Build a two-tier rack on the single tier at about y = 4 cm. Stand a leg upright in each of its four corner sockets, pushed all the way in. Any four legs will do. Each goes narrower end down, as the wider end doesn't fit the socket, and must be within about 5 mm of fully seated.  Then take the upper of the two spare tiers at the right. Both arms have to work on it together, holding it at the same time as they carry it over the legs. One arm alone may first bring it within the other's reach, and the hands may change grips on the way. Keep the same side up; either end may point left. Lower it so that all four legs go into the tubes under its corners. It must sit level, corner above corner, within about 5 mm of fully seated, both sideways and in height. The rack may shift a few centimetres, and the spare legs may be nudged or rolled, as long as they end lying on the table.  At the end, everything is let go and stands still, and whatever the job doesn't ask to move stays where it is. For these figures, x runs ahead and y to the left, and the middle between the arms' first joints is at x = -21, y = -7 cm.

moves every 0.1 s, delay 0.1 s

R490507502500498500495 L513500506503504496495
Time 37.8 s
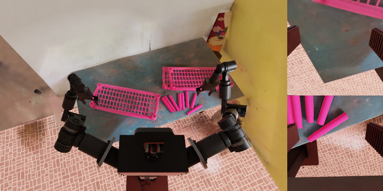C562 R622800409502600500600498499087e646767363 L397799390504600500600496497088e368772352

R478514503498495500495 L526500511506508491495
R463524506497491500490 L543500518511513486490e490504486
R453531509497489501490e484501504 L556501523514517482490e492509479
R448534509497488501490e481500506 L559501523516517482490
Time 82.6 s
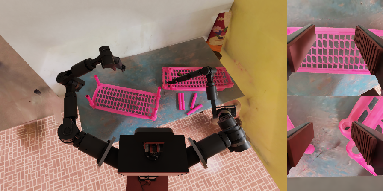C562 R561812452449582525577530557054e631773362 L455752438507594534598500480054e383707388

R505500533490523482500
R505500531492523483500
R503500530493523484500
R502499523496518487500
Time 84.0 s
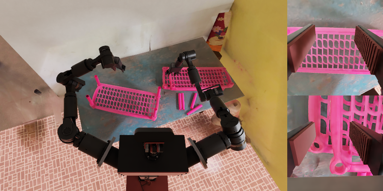C562 R565820472496597523600503505048e605750381 L455752438507594534598500480054e383707388

R502527498
R501521498
R501518499
R500518499
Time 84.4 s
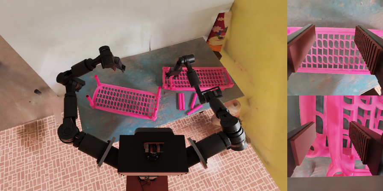C562 R566830471496597523600503505048e605753380 L455752438507594534598500480054e383707388

R500510499500500499460
R500503500500500499460
R500500500500500500463
R500500500500500500483
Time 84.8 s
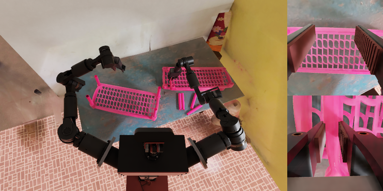C562 R566833471497597523600502505016e605754379 L455752438507594534598500480054e383707388

R500501500500500500485
R500500500500500500485
R500491500500500500485
R500482500
R500472501503500499490
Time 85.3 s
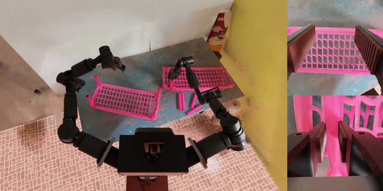C562 R566832470497598522600503505016e605755379 L455752438507594534598500480054e383707388

R501465502506500497490
R504461491506495497490
R507460481505491497490
R513463467503486498490
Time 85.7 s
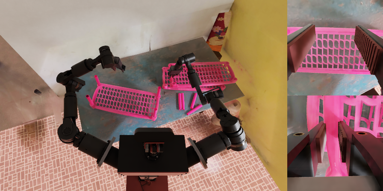C562 R566814467498595530599499510016e612756378 L455752438507594534598500480054e383707388

R516467454501482500490
R518468450501480500490
R519468450501479500490
R521469451500478500490
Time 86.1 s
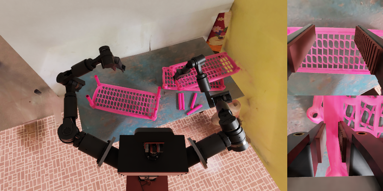C562 R572800446489595528592499540016e627760375 L455752438507594534598500480054e383707388

R523468453501477499490
R529470457501476499490
R533471462500476500490
R534474468500477500490
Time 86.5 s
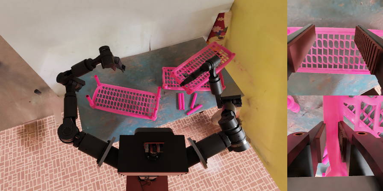C562 R584787427480595522571498570016e641759372 L455752438507594534598500480054e383707388

R533477471500477500490
R526480476500477500490
R519483478500478500490
R513486481500477500490
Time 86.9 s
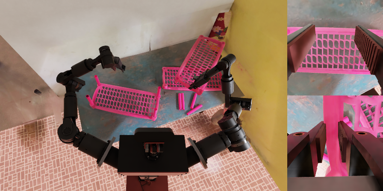C562 R594779416475596515546498589016e652755371 L455752438507594534598500480054e383707388

R510489484500476500490e520485498
R506492489500476500490e519483499
R505495493500477500490
R503498497500477500490
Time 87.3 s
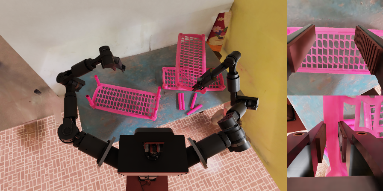C562 R598776410471596503507498600016e659748371 L455752438507594534598500480054e383707388

R501499499500477500490
R500499499500477500490
R500499500500477500490
R501499499499477500490e502481507
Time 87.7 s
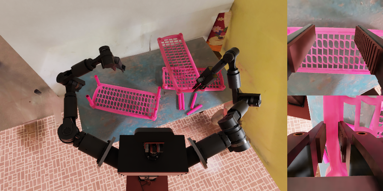C562 R598776409472596493470498595016e660743373 L455752438507594534598500480054e383707388

R501499499499477500490e501481507
R502499499500477500490
R501498499500477500490
R501498499500477500490
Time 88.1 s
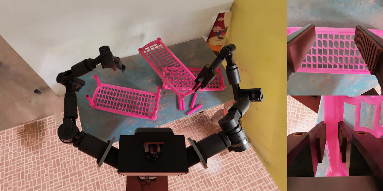C562 R599776409477596483438499578016e659736376 L455752438507594534598500480054e383707388

R501499499500477500490
R501499499500477500490
R501499498500477500490
R501499498500477500490
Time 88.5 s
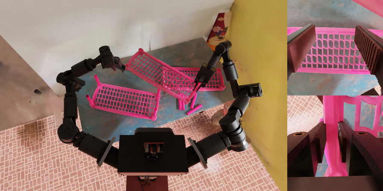C562 R600775408484596476416499555016e656732379 L455752438507594534598500480054e383707388

R501499499500477500490e493484507
R500499499499481500490e494484506
R501499499499484500490
R500499500500491500490
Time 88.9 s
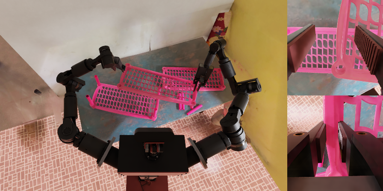C562 R601775408493595471403500523016e653727381 L455752438507594534598500480054e383707388

hold
hold
hold
hold
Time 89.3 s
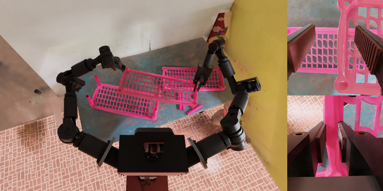C562 R601775408493595471402500521016e652726382 L455752438507594534598500480054e383707388

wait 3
L502512498499500501494
L505525496499500501494
L506532495499500501495
L506534494
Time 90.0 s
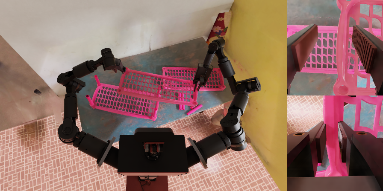C562 R601775408493595471402500521016e652726382 L456760437506594534598501481048e383710388

L503529496499500501500
L501522498
L500519500
L500519500
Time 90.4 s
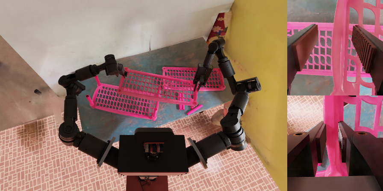C562 R601775408493595471402500521016e652726382 L457769436505594533598501481048e383714387

L500511499499500500460
L500503500500500500460
L499500500500500500465e501505500
L499500500500500500484
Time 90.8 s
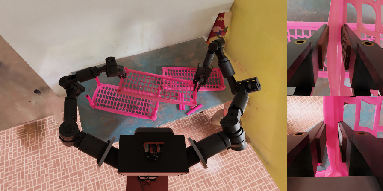C562 R600775408493596471402499521016e652726382 L458773436506594533598501480016e382717387

L500501500500500500486
L499501500500500500486
L500500500500500500486
hold
R487500500 L487500500
R475501500 L474500500
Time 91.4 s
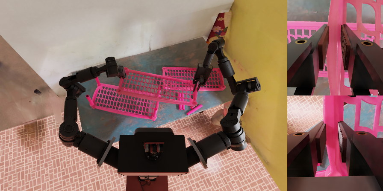C562 R599775408493595471402499521016e650726383 L457773436506594533598501480016e381718386

R461501500 L461502500
R453501500 L452502501
R450501499 L449502501
R450501499501500500490e464497509 L449503500501500500490
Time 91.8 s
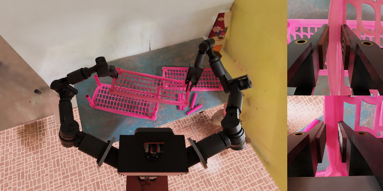C562 R583776408493596471402499521016e638728386 L441773436506594533598501480016e368719381

R450501500e463495508 L448503500e460506474
R450501499 L448502501e464505473
R449501499 L449503500
R449501499 L449503500
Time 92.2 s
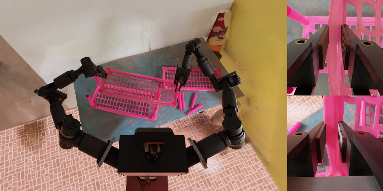C562 R560777408493596472402499521016e620726389 L418774437507594533598500479016e350719368

R450501499501500499490 L448502500
R450500499 L448502500501499500490
R453501499 L452503499
R458502499 L456504499e478495471
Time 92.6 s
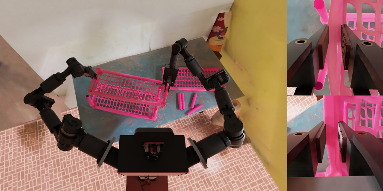C562 R540777408494596473402500521016e604724390 L398775436507594534598500480016e338716356

R473507498 L472508500e487500481
R487511499 L486514499
R496514500 L494516499
R499515500 L497516499
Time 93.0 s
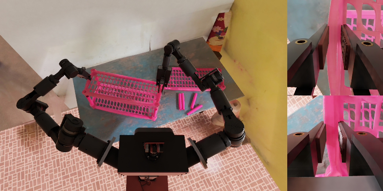C562 R533780408494596473402500521016e597723388 L391779437507594534598500480016e333715350

R500509499 L499509500
R500503499 L499503500
hold
hold
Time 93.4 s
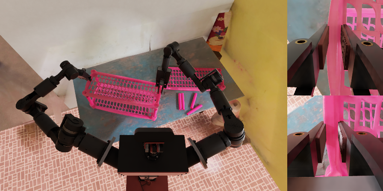C562 R532784408493596473402499521016e598725388 L390782436507594534598500480016e332715348

R500504500501501500490 L499503501
R499507501 L499506501502500500490
R500507500 L499507500
R500506499 L499506500
R500503500 L499503500
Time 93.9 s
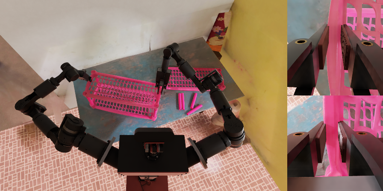C562 R532786408493596474402499522016e598726388 L390784437507593536598501480016e332715347

hold
hold
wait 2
R500502500 L500502500
R500504500 L501503500
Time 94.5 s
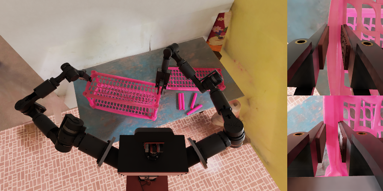C562 R532787408493596474402499522016e598727388 L390785437507593536598501480016e331716347

R500506500 L501504501
R500506500 L500506500
R501506500 L500507500
R501506500 L500507500
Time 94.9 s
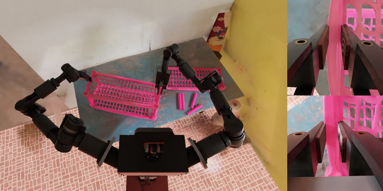C562 R532788408493596474402499522016e598727388 L390786437507593537598501479016e331716347

R500504500 L499505499
L499503498
hold
hold
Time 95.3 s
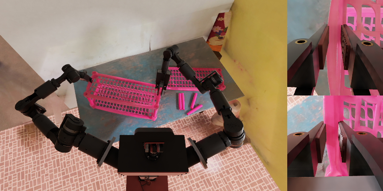C562 R532790408493596473402499522016e599729388 L390788437507593536598501479016e331716346

R500504501501500500490 L499504499
R500508500 L499509499
R500510500502500500490 L500511499501500500490
R500511500 L500511499
R500506500501500500534 L499507499501500500536
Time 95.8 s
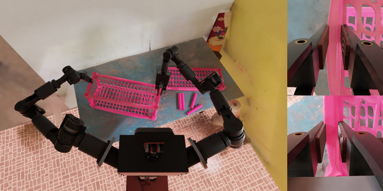C562 R532792408493597476402498522016e600730387 L390791437507593537598501479016e331716345

R500502501501500500534 L500502500501500500535
R501502500500500500531 L500501499500500500531
R500501500500500500513 L501501498499500499512
hold
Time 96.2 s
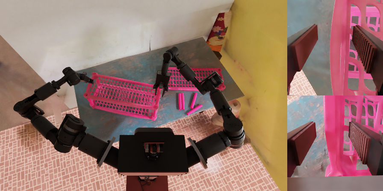C562 R532793408493597476402498522048e600731387 L388792437506592538598502480049e330716344

hold
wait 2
R500489500 L500489500
R500478500 L501478500
R499467500 L501466501
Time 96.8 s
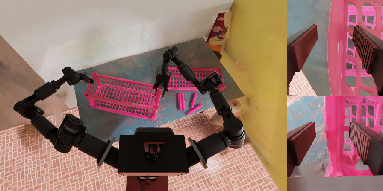C562 R532790408493597476402498521049e600729388 L390788436507593537598501480050e331715345

R499460500 L500459501
R500464501 L501463502
R499470501 L501469502e505502510
R499484500 L501483501e504504506
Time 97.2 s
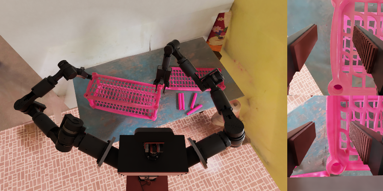C562 R532777408493597476402498521049e597722389 L389775436506593537598501480050e332714347

R499495500 L502495501
hold
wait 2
R501510500500500500495
R501520500500500500495
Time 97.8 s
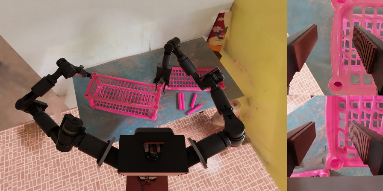C562 R532775408493597477402498521048e597721389 L389772437507592538598501480050e332714349

R502526499
R502529499
R501524500
R501518500
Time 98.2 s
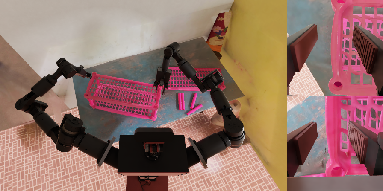C562 R532784408493597476402498522044e599726388 L389772437507592538598501480050e332714349

R501516500
R500516500
R500509500500500500494
R501503499500500500494
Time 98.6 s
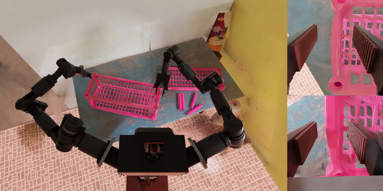C562 R532791408493597476402498522043e600730388 L389772437507592538598501480050e332714349

R500500500500500500488
R500500500500500500488
R500500500500500500488
R500500500500500500488
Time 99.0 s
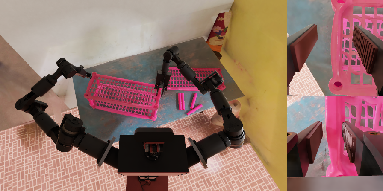C562 R532791408493597477402498522027e600730388 L389772437507592538598501480050e332714349

R500500500500500500488
R500500500500500500488
R500500500500500500491
R500500500500500500494
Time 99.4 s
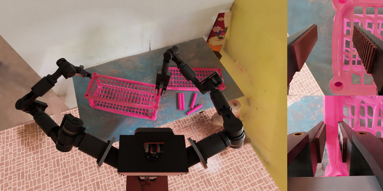C562 R532791408493597477402498522016e600730388 L389772437507592538598501480050e332714349

R500500500500500500494
R500503500500500500504
R500506500
R500507500
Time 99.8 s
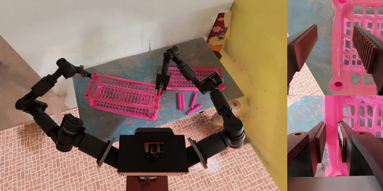C562 R532792408493597476402498522016e601730388 L389772437507592538598501480050e332714349

R500507500
R500504500
R500502501
R501502500
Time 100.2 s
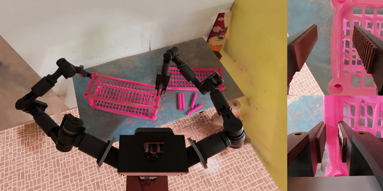C562 R532793408492597477402497522016e601731387 L389772437507592538598501480050e332714349

hold
hold
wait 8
R501499501501500498500
R501497502503500497500
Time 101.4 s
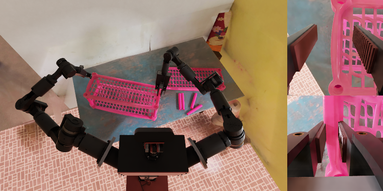C562 R532793408493597477402498522016e601731387 L389772437507592538598501480050e332714349

R501496502503500497500
R501495502503500498500
R500497501
hold
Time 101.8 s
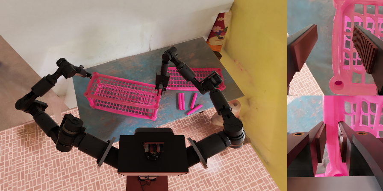C562 R533792408496598480403501522016e600730387 L389772437507592538598501480050e332714349

hold
hold
R500498500
R500496499
R499495499
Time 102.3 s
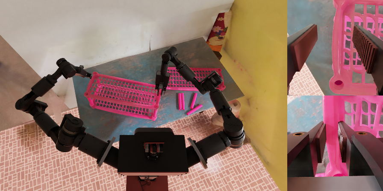C562 R533792408497598481403501522016e600730387 L389772437507592538598501480050e332714349

R499495500500499500500
R499497500
hold
hold
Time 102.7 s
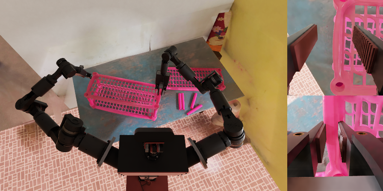C562 R533790408497598481402501521016e599729388 L389772437507592538598501480050e332714349

hold
R498500500502500499500
R497500500503500499500
R497500499
hold
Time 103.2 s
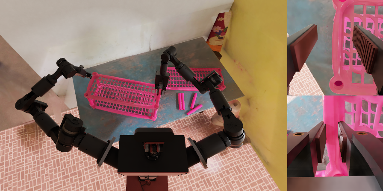C562 R533790408498598483402502522016e599729387 L389772437507592538598501480050e332714349

hold
hold
R500503500
R500507500501500501500
R500509501
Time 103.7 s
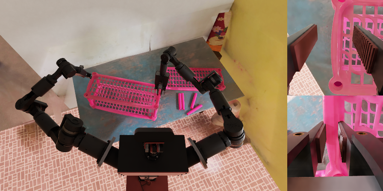C562 R532791408497599484402501521016e599729387 L389772437507592538598501480050e332714349

R501509500501499501500
R500505500
R500502500
hold
